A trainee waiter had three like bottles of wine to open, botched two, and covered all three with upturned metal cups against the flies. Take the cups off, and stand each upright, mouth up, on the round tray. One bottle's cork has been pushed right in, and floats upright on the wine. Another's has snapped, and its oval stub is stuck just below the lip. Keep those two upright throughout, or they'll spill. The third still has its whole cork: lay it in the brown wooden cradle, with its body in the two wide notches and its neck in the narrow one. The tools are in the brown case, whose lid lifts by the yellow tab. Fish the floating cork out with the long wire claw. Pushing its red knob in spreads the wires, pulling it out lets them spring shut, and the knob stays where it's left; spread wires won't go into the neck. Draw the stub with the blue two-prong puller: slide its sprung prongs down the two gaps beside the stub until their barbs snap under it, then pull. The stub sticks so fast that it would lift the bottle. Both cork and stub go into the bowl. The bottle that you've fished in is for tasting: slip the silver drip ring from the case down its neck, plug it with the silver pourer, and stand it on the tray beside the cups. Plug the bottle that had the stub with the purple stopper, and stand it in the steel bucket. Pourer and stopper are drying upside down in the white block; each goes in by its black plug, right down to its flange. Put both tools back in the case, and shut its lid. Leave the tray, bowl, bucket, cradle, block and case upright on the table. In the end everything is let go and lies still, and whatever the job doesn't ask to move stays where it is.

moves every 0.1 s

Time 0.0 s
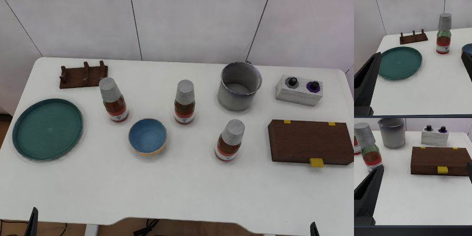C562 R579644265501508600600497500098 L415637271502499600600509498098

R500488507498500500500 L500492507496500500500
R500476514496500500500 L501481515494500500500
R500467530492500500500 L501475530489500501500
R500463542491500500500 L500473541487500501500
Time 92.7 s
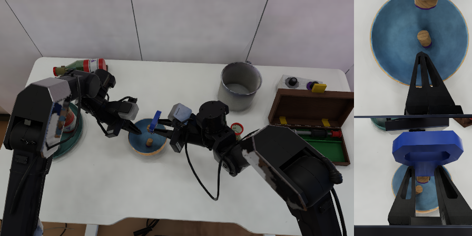C562 R481667330410529531532500595023 L469685334568571481473500404000

R486539506502491502490
R495531502501496501490
R498527502
R500517500
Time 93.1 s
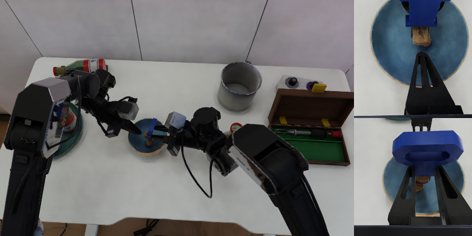C562 R478679331408527527527498596023 L469686334568571481473500404000

R500506500
hold
hold
hold
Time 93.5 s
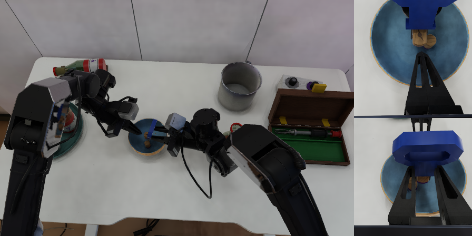C562 R478680332408527527527498596023 L469686334568571481473500404000

hold
hold
L507501499
L513503498
L516502496
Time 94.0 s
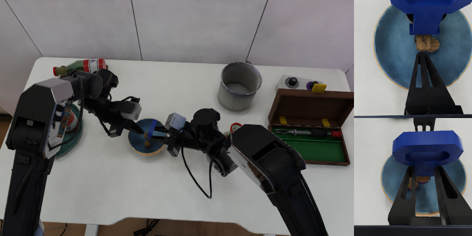C562 R478680331408528526527499596023 L472686335568571481473500404000

L516501494
L515500494
L516500492
R499497500 L511500493
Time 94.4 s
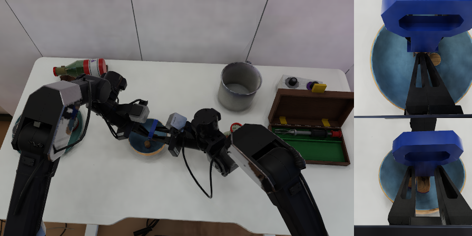C562 R479681332408528527527499596023 L477687333568571481473500404000

R499498499 L505499496
L492497501
L482495504
L479495505
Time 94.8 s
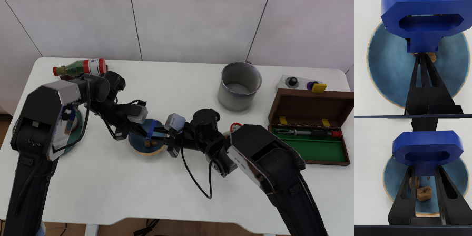C562 R478680331407527525526499597023 L474686333567571479472499404000

R501501501 L479496508
L489497505
L496499503
hold
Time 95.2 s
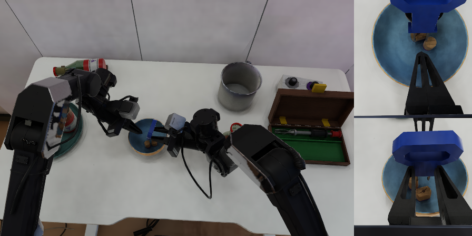C562 R478680331407527526526499596023 L470685334568571481473500404000

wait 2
R501485500 L500483501499497499500
R501469500 L501466502498494498500
R508455494496503500490 L504445506495484491514
R515452487492506499490 L507430510492475485508
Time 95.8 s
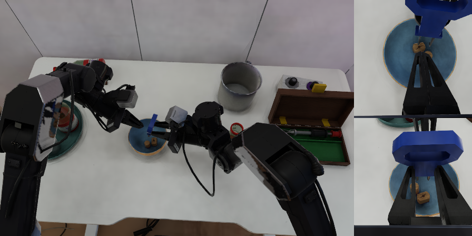C562 R480669330409530528529502596023 L472671335576563486489492401006

R529452479485510498490 L505426508489476482530
R539453475479514498490 L505427506487479480525
R550457475475518498490 L505430507485484480529
R556462476474520498490 L505432506485488481516
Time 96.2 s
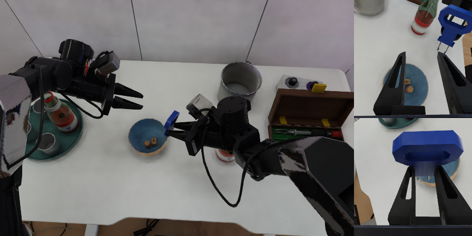C562 R496652321416542535549530582023 L475643339593538498512467406043

R562474481471523498490 L504447506489493486508
R566482484469525498490 L502460504494497490500
R569493490467528499490 L501479502497498495500
R569500494467530500490 L499493502
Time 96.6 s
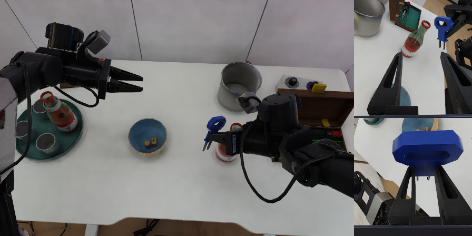C562 R526648315433564539575560529023 L477629340596526500512458410047

R568508500467531501490
R567514502467532502490
R565521506467534503490
R563527508467534503490
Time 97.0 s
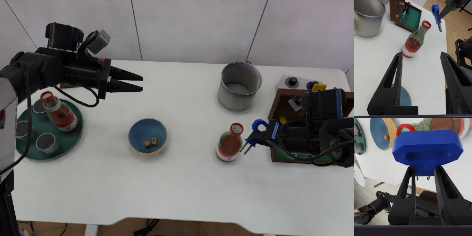C562 R549654315447577534573563472023 L477629340596526500512458410047

R560534510467534503490
R559537512467535503490
R556540514467536503490
R554543516467536504490
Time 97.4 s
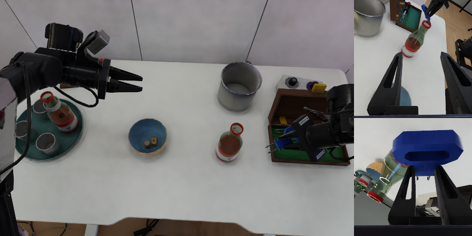C562 R571669319456588520541539418023 L476629340596526501512458410047

R550545517468534504490
R548546518469534503490
R536537515477526503490
R525528511484518502490
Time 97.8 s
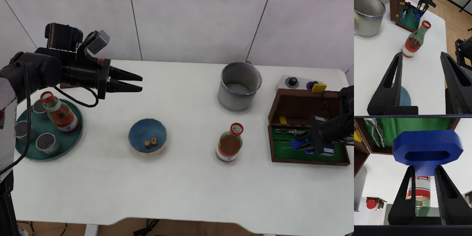C562 R588684324457590504500505400023 L476629340596526501512458410047

R512514506491509501490
R503505503498502501490
hold
hold
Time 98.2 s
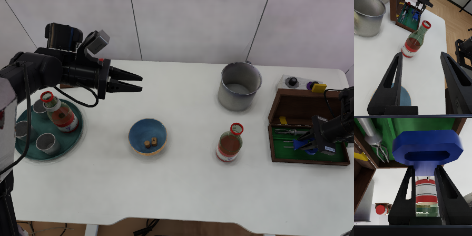C562 R590687326457590502495500400023 L476629340596526501512458410047

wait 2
R499511500500500503490
R499523499500501505490
R499528497499501504490
R500527495498501502490
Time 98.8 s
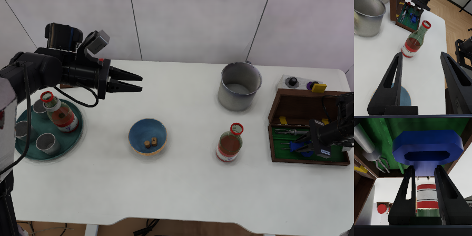C562 R590694326453588503494501400023 L476629340596526501512458410047

R500515498
R500506499
R500503499499500500517
R500503499499500500517
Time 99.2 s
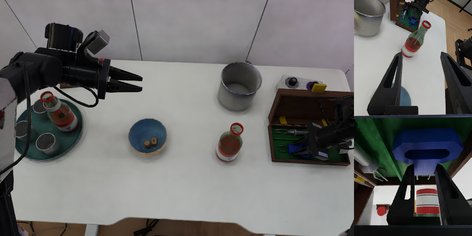C562 R590696326453588503494500400031 L476629340596526501512458410047

R500502499500500500514
R499502499
R500502499
hold
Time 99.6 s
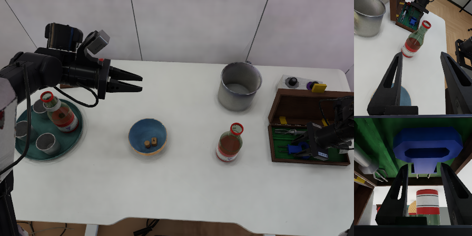C562 R590696326453588503494501400039 L476629340596526501512458410047

hold
R500485500
R500470500500499500500
R504459505508487493500
R508457509515476486500
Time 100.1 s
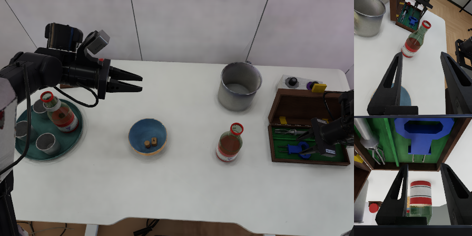C562 R591687325457591501506504400039 L476629340596526501512458410047

R509455515519469481496
R510453521521464478500
R513451530522463477482
R514450535522463478484
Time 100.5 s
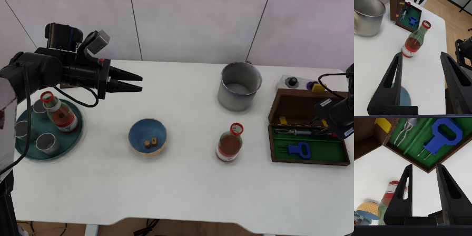C562 R596670333484598512559519422025 L476629340596526501512458410047

R515455543522463478479
R515460548522464478486
R512472554522465479487
R511486556520466480495
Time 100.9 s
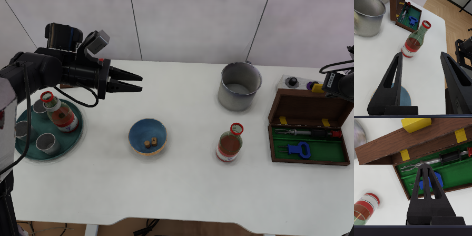C562 R602655352501592538595511470000 L476629340596526501512458410047

R507500545515474484500
R504507534511482489500
R501505517505491494500
R499504505
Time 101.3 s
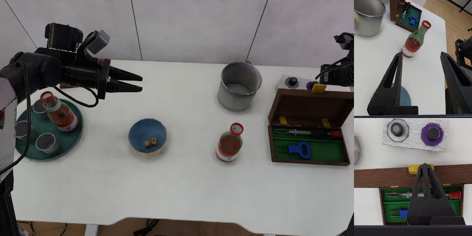C562 R605656364504586550600500492000 L476629340596526501512458410047

R498501501
hold
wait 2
R499508506498499500500
R499516511497498500500
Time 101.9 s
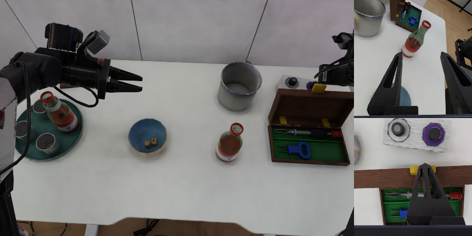C562 R604658365503587549600500493000 L476629340596526501512458410047

R499524516497498500500
R499526516
R500517510
R500509504
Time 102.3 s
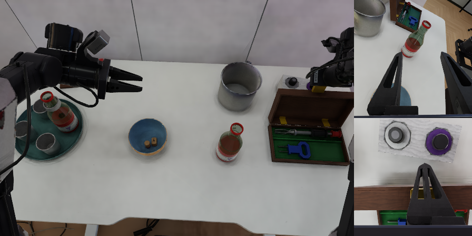C562 R604667369502589546600500494000 L476629340596526501512458410047

R500497495
R500491487
R500486479
R500486473501500500500
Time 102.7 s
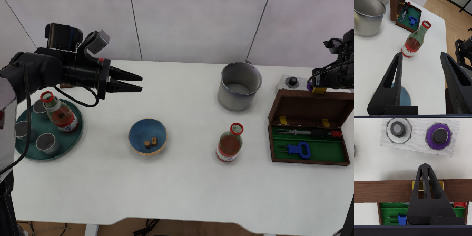C562 R603663365503587548600499495000 L476629340596526501512458410047

R499489467502500501500
R500491463
R500494459501500500500
R499496457502500500500
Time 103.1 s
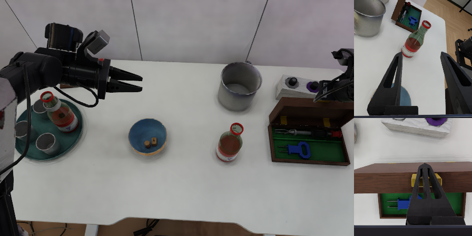C562 R603659352503585552600499495000 L476629340596526501512458410047

R499501454502501501500
R499505454502501501500
R499511454502500500500
R498515453503500500500
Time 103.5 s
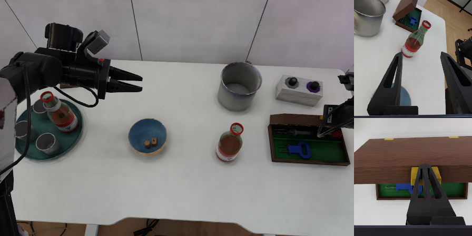C562 R602661336503583556600499495000 L476629340596526501512458410047

R498521454503501501500
R498524456503500501500
R499529461503500500500
R499532464503501500500
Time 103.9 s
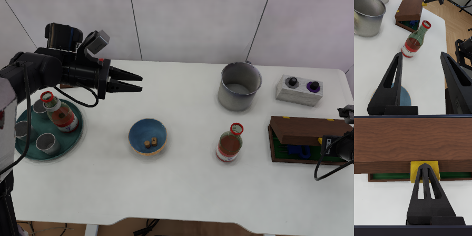C562 R601671321504579561600499495000 L476629340596526501512458410047

R498528473
R499523480501500501500
R499519487
R500520488
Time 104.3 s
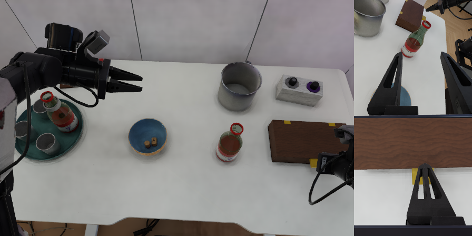C562 R601679314504578563600499495000 L476629340596526501512458410047

R499518490500500501500
R500516492
R499510494
R499504497
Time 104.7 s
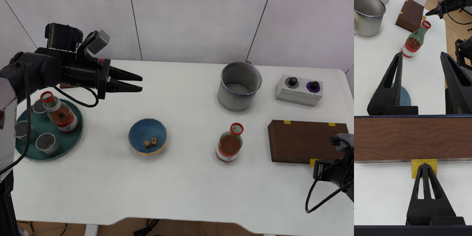C562 R601684312503578563600500495000 L476629340596526501512458410047

R500500499
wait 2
R499493498501500500500
R499486497502499500500
R498486508502498500500
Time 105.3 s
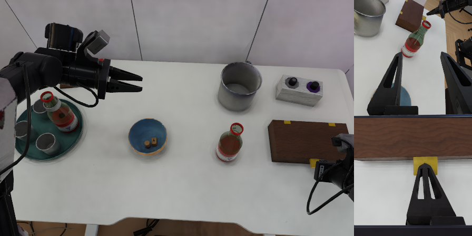C562 R600681311503578563600500495000 L476629340596526501512458410047

R498489521502497500500
R496491542503495500514
R494492557504493500506
R493493567504492500516
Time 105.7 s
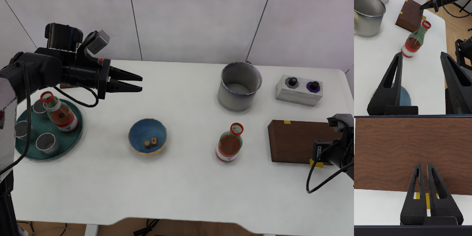C562 R599678327498575566600500503009 L476629340596526501512458410047

R492492570504493500512
R492492571504494501526
R492492571504494501519
R492492570503495500521
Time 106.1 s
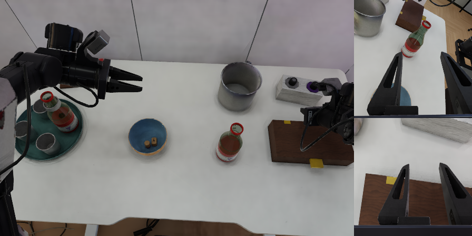C562 R597675354492572568599500511039 L476629340596526501512458410047

R492492569502496500512
R492492563502497500506
R494493558502498500500
R495495542
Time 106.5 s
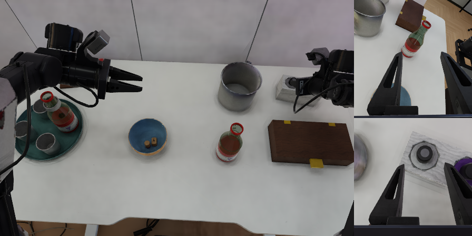C562 R594673376489571569599500516047 L476629340596526501512458410047

R497496529502499500500
R499498514
R500498507
hold
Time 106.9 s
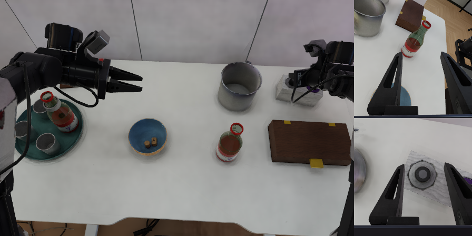C562 R594672382489571570599499516047 L476629340596526501512458410047

hold
hold
hold
R499511501
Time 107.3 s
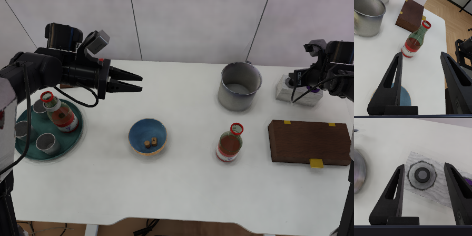C562 R594672382489570571599499516047 L476629340596526501512458410047

R498523501
R498529499
R498530497
R499517498
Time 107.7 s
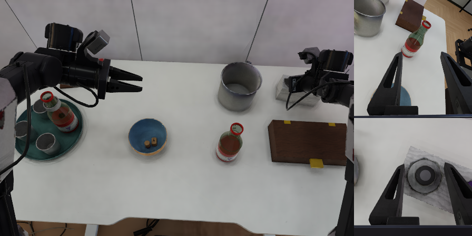C562 R594681382489570570599499516047 L476629340596526501512458410047

R500506499
R500501499500500500460
R500501499500500500460
R500501499500500500467
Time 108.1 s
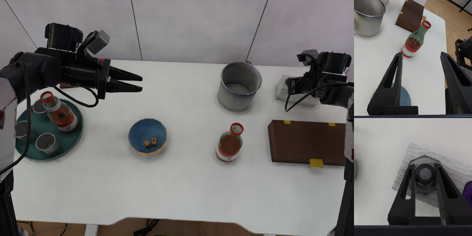C562 R594682382489571570599499516024 L476629340596526501512458410047

R500501499500500500478
R500501499500500500478
R500501499499500500478
R500488500
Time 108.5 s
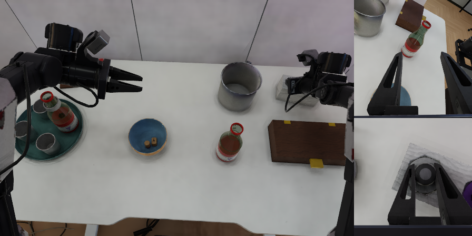C562 R594682382489571569599500516024 L476629340596526501512458410047

R500475501
R500463502
R501453505503500500490
R500446506504500500490
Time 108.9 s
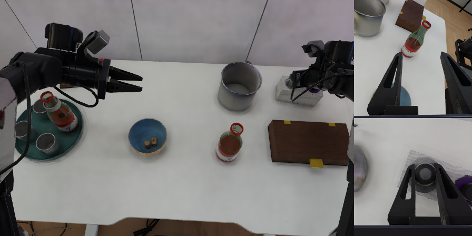C562 R594671381488573567599500516024 L476629340596526501512458410047

R501444505503500500490
R494450502503498501490
R487457499504496503490
R469467492503491506490
